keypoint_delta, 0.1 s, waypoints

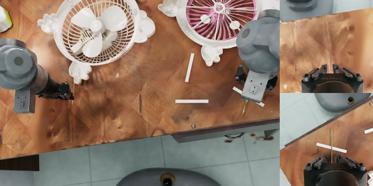R 104 854 228, 0 100 0, -93 0 36, 18. L -419 848 228, 0 100 0, -100 0 3, 17. Camera 868, -22 94 26, 97 23 0

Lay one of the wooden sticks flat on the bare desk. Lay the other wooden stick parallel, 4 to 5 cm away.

R499504501496499502505500499 L500506500505499500496499501
